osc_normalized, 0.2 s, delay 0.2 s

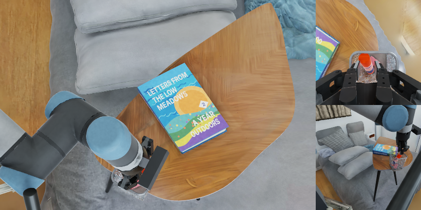R 615 -298 594, 22 8 -97, -52 -83 -19, 28. Camera 622 -634 1600, 4 45 -89, 100 -8 0

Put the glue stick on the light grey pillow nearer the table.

[-0.011, -0.016, -0.006, -0.005, 0.002, 0.000, 0.34]
